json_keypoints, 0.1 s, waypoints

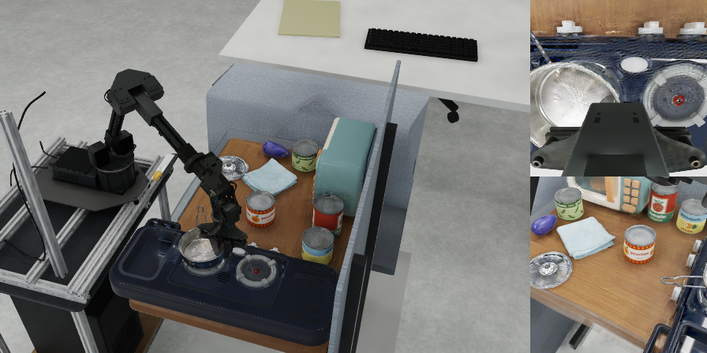R 350 -193 84, -1 -1 -100, 100 0 -1, 8. Camera 658 -913 956, -22 72 -66, 96 29 0
{"arm": {"points": [351.0, -191.1, 203.9, 336.1, -192.7, 84.1, 364.0, -192.8, 83.8]}}

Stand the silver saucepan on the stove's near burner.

{"arm": {"points": [351.0, -192.6, 197.9, 341.6, -194.6, 77.9, 361.6, -194.7, 78.0]}}
